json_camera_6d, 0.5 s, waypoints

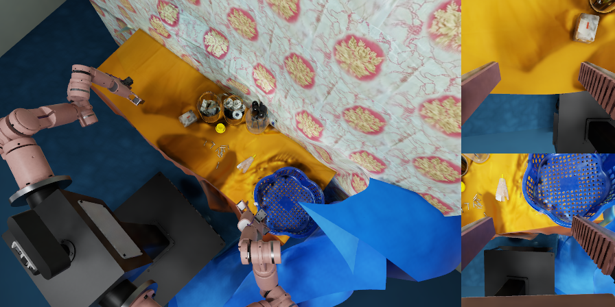R 89 215 1083, 15 -14 98, 68 73 0, 81. L -405 -250 1258, 23 6 97, 70 69 -21, 81. Camera 1365, 0 -27 -96
{"right": {"position": [0.089, 0.215, 1.083], "rotation": [0.714, -0.669, -0.207, 0.683, 0.730, -0.004], "gripper": 0.081}, "left": {"position": [-0.405, -0.250, 1.258], "rotation": [0.678, -0.726, -0.114, 0.699, 0.685, -0.206], "gripper": 0.081}}

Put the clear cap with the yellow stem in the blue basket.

{"right": {"position": [0.078, 0.099, 1.181], "rotation": [0.817, -0.551, -0.171, 0.570, 0.817, 0.086], "gripper": 0.081}, "left": {"position": [-0.405, -0.250, 1.258], "rotation": [0.678, -0.726, -0.115, 0.699, 0.685, -0.204], "gripper": 0.081}}
